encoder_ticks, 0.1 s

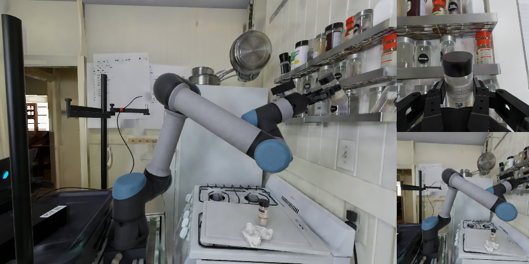R joints -218 -71 98 -236 -64 13, 649 -201 582, 89 -15 43, -16 -99 0, 39. Camera 123 -646 461, 21 98 -7, 98 -20 4
-431,1243,3166,-634,1317,2196,39

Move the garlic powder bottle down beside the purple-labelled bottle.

-427,1245,3166,-634,1316,2194,25
